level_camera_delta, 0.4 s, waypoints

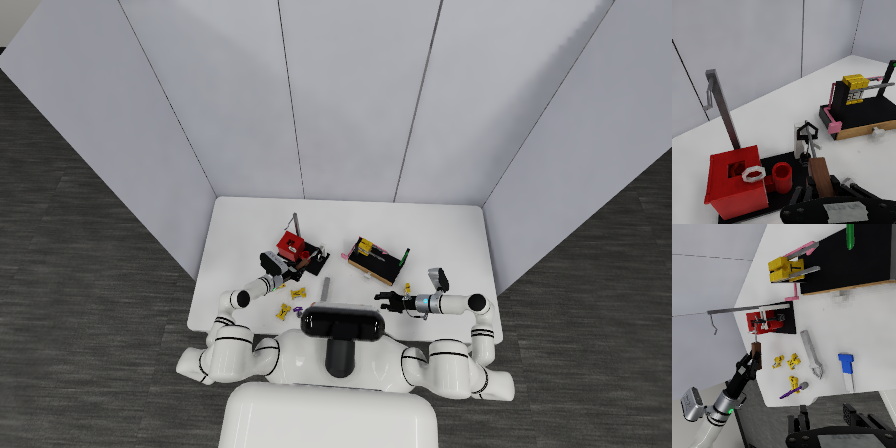R 155 1251 392, -79 57 21, 48 80 -37, 46. L -134 1321 548, 51 63 59, 75 0 -66, 20. Camera 1458, 0 88 48, 100 0 0

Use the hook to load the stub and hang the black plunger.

R500500500500500500499 L480502475500500499489
